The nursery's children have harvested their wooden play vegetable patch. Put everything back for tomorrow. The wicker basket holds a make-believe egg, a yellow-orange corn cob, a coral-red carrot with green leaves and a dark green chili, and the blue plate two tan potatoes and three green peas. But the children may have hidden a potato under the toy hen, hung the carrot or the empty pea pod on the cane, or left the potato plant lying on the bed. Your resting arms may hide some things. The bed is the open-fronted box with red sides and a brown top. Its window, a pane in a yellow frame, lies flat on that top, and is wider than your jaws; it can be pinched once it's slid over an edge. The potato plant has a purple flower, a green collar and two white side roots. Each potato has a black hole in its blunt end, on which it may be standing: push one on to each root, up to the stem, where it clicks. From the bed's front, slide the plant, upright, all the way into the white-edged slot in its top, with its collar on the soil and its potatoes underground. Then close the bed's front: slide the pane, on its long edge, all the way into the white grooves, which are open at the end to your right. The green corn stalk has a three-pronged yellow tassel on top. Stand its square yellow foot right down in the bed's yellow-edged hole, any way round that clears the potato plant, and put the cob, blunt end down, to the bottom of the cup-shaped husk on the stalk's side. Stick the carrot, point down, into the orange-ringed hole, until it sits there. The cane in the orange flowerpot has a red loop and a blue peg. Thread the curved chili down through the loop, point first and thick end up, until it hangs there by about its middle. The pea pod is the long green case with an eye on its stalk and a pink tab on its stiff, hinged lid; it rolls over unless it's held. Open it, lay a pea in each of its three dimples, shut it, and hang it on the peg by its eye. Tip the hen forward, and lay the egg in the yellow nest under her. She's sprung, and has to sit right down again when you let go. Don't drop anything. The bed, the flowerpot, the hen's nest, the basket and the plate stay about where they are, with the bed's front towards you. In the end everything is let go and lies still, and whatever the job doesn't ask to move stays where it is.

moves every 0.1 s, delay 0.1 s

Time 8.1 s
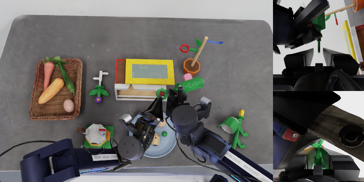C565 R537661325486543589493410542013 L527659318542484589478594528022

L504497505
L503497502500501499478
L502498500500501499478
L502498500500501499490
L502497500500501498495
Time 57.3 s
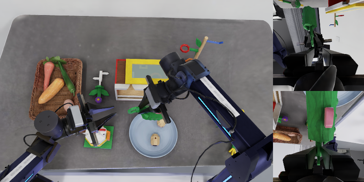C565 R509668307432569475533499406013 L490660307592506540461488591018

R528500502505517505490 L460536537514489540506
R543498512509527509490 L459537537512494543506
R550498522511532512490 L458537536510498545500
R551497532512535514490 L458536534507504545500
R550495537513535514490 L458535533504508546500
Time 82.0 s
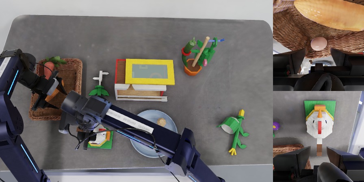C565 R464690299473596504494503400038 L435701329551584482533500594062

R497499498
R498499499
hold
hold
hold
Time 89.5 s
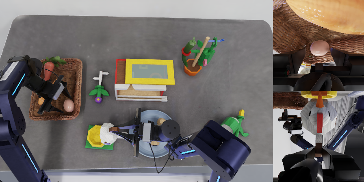C565 R487681296401493508492502400014 L439708327551584481534501594062

R502506501 L504504501
R502506501 L504504501
R502506501 L505505501
R502506501 L504504501
R502506501 L502501501501500500494
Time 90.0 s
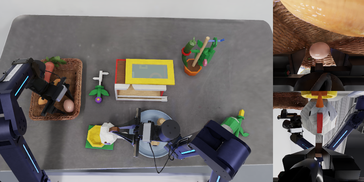C565 R487681296401493508492502400014 L440711327551584481534501594062

R502506501 L501499501501500500494
R502506501 L501499501501500500488
R502506501 L501499501501500500488
R502506501 L501499502501500500488
R502506501 L501499501501500500488
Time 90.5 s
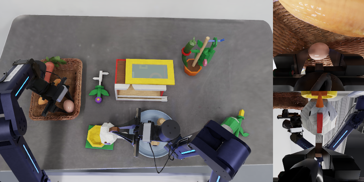C565 R487681296401493508492502400014 L441711327551584482534500594049

R502506501 L501499501501500500494
R502506501 L500500501500500500494
R502506501 L500500500500500500494
R502506501 L500500500500500500504
R502506501
R502506501
R502506501
R502506501
R502506501
R502506501
R502506501 L500491500
R502506501 L500481500
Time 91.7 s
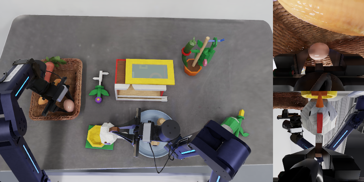C565 R487681296401493508492502400014 L441710327551584482534499594049

R502506501 L501468498
R502506501 L502461495
R502506501 L515462481
R502506501 L528467468
R502506501 L540480457
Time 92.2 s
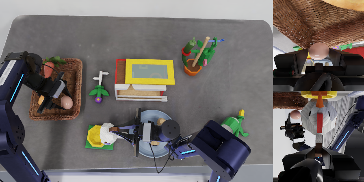C565 R487681296401493508492502400014 L444696324551585483534499594049

R502506501 L544490453
R502506501 L542504456
R502506501 L541513460
R502506501 L530516473
R502506501 L521513484
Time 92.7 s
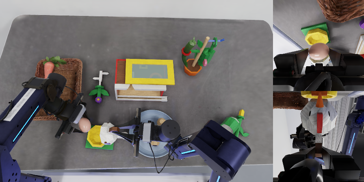C565 R487681296401493508492502400014 L464695300550584480536501593049

R502506501 L511507496
R502506501 L505501501
R502506501 L501499503
R502506501 L501499502
R502506501 L501499502
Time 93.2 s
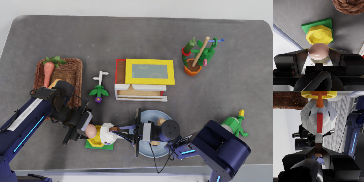C565 R487681296401493508492502400014 L468698297550584481534501594049

R502506501 L501499502
R502506501 L500499502
R502506501
R502506501
R502506501 L504508499
R502506501 L507517498
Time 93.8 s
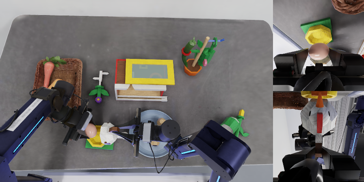C565 R487681296401493508492502400014 L468698298551584482534499594049

R502506501 L506514499
R502506501 L505512500
R502506501 L506513500
R502506501 L506515499
R502506501 L504509500
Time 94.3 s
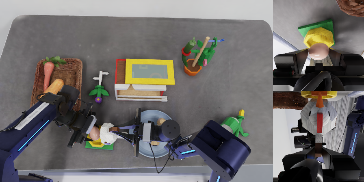C565 R487681296401493508492502400014 L471705297551584482534499594049

R502506501 L503507500
R502506501 L502507500
R502506501 L503508499
R502506501 L503507499
R502506501 L502507499
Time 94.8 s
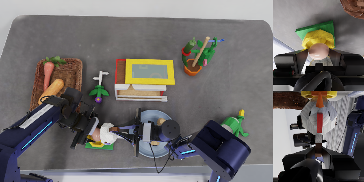C565 R487681296401493508492502400014 L472709296551584482534499594049

R502506501 L502508500
R502506501 L502506500
R502506501 L501503500
R502506501
R502506501
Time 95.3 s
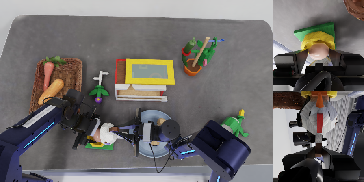C565 R487681296401493508492502400014 L473710296551584483534499594049

R502506501
R502506501
R502506501
R502506501
R502506501
R501506501 L500501500500500500514
R501506501 L500501500500500500509
R502506501 L493489502
R502506501 L486478504
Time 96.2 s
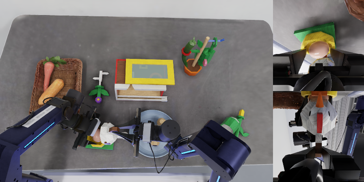C565 R487681296401493508492502400014 L473710296551584482533499594059

R502506501 L483472506
R501506501 L483473505500502501500
R501506501 L484477515504507503494
R502506501 L485482525507511506494
R502506501 L489492517505508505500
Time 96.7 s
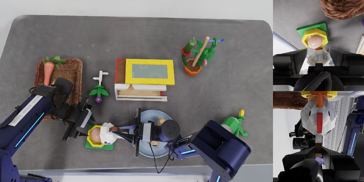C565 R487681296401493508492502400014 L466698303549586484536496593054

R494504501499500491500 L490494519506509506492
R487502502499500485500 L489492526507511507494
R488503502499501486500 L490493525507510506500
R489504501499501486500 L489493523507510507492
R487504501499501484500 L488491528508512508494
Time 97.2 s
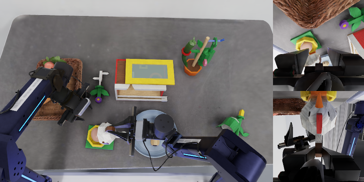C565 R483681296401507507493501400014 L462694315540591488550489586045

R490504501500501486500 L489493524507510507500
R491505501500500486500 L488494523507510507492
R489505502499500484500 L488492528508511508494
R492505501500500486500 L490493524507509506500
R492506501500501486500 L489494524507510507500
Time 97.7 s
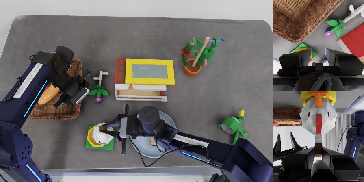C565 R476681297405530507493501400014 L459690328530595496564484575034

R490506501499501484500 L487492529507512508500
R493505501499501487500 L489494524506510507500
R493506501499501486500 L488494524506510507500
R491507501499501484500 L488492528508512508500
R494506501500501487500 L489494524507510507500
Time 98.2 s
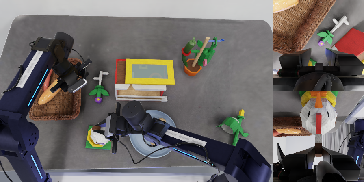C565 R471684297413550507493501400014 L455686341521598504576481562034

R494506501500501486500 L493498510503505504500
R491507502499500483500 L495501501
R490509501499500480500 L496502500
R490510501499500480500 L497501500
R491510501499501480500 L497501500
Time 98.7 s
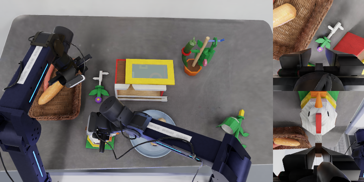C565 R465688297430571506493501400014 L453685346518598507580481556034

R492510501499501480500 L497502499
R497505501499501487500 L498502500
R499504501499501489500 L498501500
R497503501500500489500
R496504501500501488500
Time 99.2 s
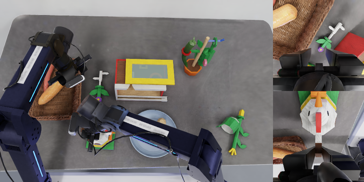C565 R460693298450586504494501400014 L453685346517598507581482556034

R499500501500501493500
R499499501500501494500
R498500502500500493500
R497501501500500492500
R497500501500500492500
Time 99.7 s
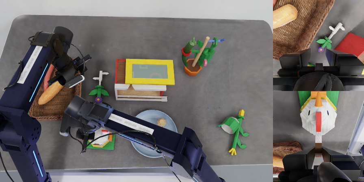C565 R459696298463593503494501400014 L453685346517598507581482556034

R498500501500501494500
R498499501
R499499501
R498499501
R498499501
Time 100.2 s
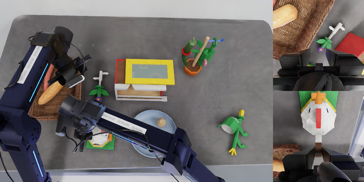C565 R459696298470595503494501400014 L453685346517598507581482556034

R498499501
R497499502
R497499501
R498499501
R498499501
R498499501
R498499501
R498499501
R498499501
R498499501500500501521
R498499501500500501521
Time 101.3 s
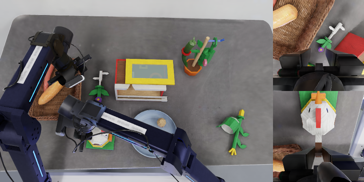C565 R458696298470595504493501400017 L453685346517598507581482556034

R507493499500499499514
R516487497
R522475497499499497500
R522467498499499497500
R521466506498509497500
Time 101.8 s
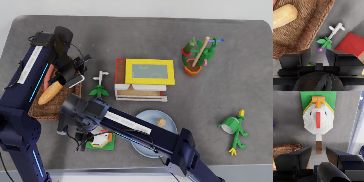C565 R462691298470595504492502400034 L453685346517598507581482556034

R518468514496518497500
R528482522494534496500
R540499524491545494500
R550508521491551494507 L507508496505507505500
R555509517492552496507 L514517493511514509500
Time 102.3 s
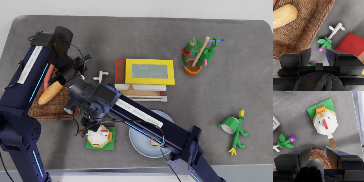C565 R473683306478597509450497414035 L453686345516598507581483555034

R557510514493552497507 L524525491519522513500
R558512514493552498500 L527529492525526515500
R560514513493553497505 L527529494527527515500
R561514512494553497500 L528526497527527515500
R563516507494550497500 L522517501522521511500
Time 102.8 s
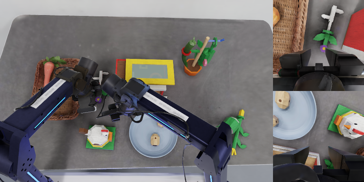C565 R501690313493599509402495480045 L464701337502595531598492517034

R565518503494548497500 L516510502517515508500
R563520498495541497500 L507502505511507504500
R559521493496535497500 L503498505506503501500
R544516492497524498500 L501496505503500500500
R532511494498516498500 L500497502
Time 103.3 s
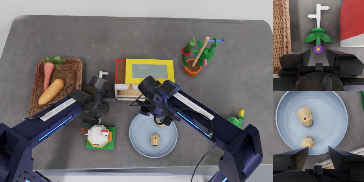C565 R530701313502600502411501545046 L469706337501588547600500499034

R516504496499508499500 L500497502
R508499497500503499500 L500498502
R503497498 L501498501
R503497497 L501498501
R504497497 L501498501
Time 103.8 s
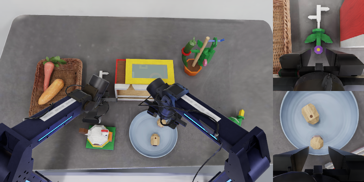C565 R535703312502600501416501554046 L469705337500588547600500499034

R504497497
R504498498
R503499499
R502499500
hold
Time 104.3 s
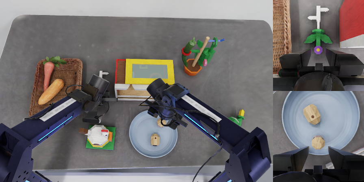C565 R535703311503600501416502554046 L469705337500588548600500499034

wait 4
L500511502
L499521504501500499500
L499526504
L500522505500501498500
L501517506
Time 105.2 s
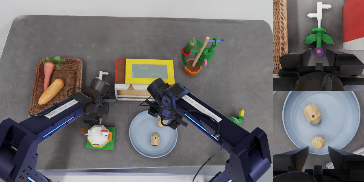C565 R536703311503600501416502554046 L468712339500587549600500500034

L501515506
L501508505
L501502505
R500509501499501500500 L501499505499500500494
R501516501 L501501502499500500494
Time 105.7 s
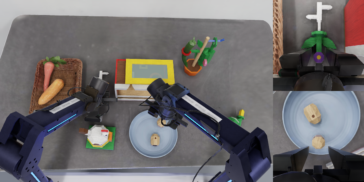C565 R536703311503600501416502554046 L469715342502587550600498499033

R500518501 L500502500
R499515502500501500500 L499502500499501500494
R499513502 L499502500499501500494
R500511501 L500502500
R500510501500502500500 L501502500
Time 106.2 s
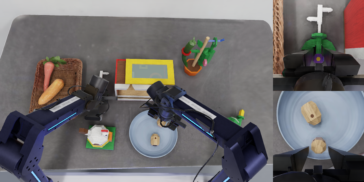C565 R536709312504600500417503555046 L468714343501587550600499499023

R499508501 L501502499
R500508501 L500503499498500500493
R500509500 L500502499498500500493
R500508500 L500502499
R500505500500501500460 L500502499499500500483
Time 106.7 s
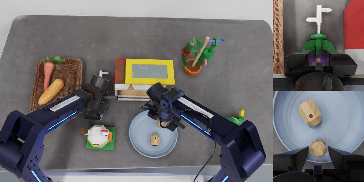C565 R536713312504600500417503556046 L469714343501587549600499499017

R500503500500501500460 L500501500499500500483
R500502500500501500467 L500501500499500500488
R500502500500501500466 L500501500500500500488
R500502500500500500466 L500501500500500500488
R500502499
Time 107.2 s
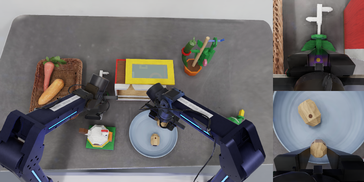C565 R536713312504600500417503556035 L469714343502587549600499499013

R500502499
hold
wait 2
R500492500 L500492499
R500483500 L500483498
R498465505504502506490 L498468499500501498490
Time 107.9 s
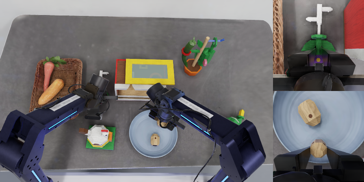C565 R536712312504600500417503556035 L468713343501588548600499499013

R496452511508505511490 L496458502501502497490
R491442520515508521490 L492448505501507492490
R487439526519510527490 L490442507501512488490
R484436531522511531490 L506442500502519481490
R483435533523511532490 L524446490503524476490
